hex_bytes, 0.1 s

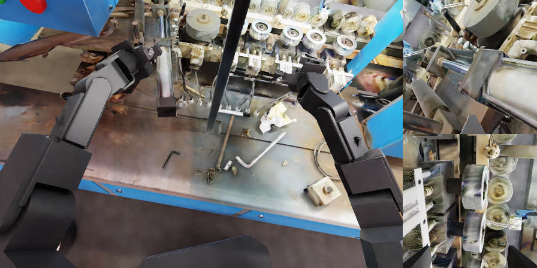R 371 494 521, 7 21 98, 2 -98 21, 57. L -112 463 498, 37 28 89, 51 74 -44, 0. Camera 766, 8 89 44, 100 -9 0

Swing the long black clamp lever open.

8008008008008008006CD7EE7DF7EA7E87FB807FFF
